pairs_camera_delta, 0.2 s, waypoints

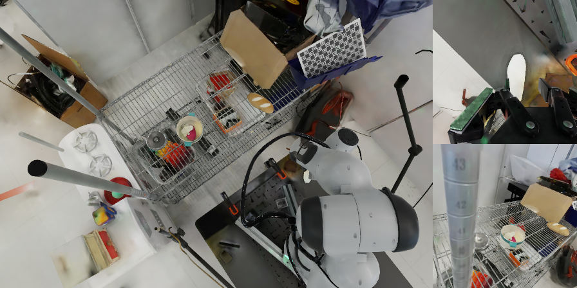R 406 113 1213, -4 40 92, -99 -13 1, 50. Camera 1271, 0 -23 -97

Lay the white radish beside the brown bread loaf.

position x=+8 y=-11 z=+3 rotation rx=+1.2 ry=+0.8 rz=-0.4
